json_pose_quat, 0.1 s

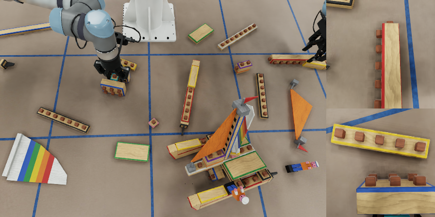R 365 -149 49, 0 -1 -100, 27 96 -1, 54. L 259 736 52, -1 -26 -96, -100 3 0, 65. Camera 851 -9 816, -41 6 -91, 5 100 5
{"right": {"position": [0.365, -0.149, 0.049], "rotation": [0.001, -0.136, -0.991, 0.003], "gripper": 0.054}, "left": {"position": [0.259, 0.736, 0.052], "rotation": [0.095, 0.690, -0.711, 0.093], "gripper": 0.065}}

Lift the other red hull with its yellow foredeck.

{"right": {"position": [0.363, -0.154, 0.079], "rotation": [0.002, -0.129, -0.992, 0.004], "gripper": 0.053}, "left": {"position": [0.259, 0.723, 0.020], "rotation": [0.095, 0.690, -0.712, 0.093]}}
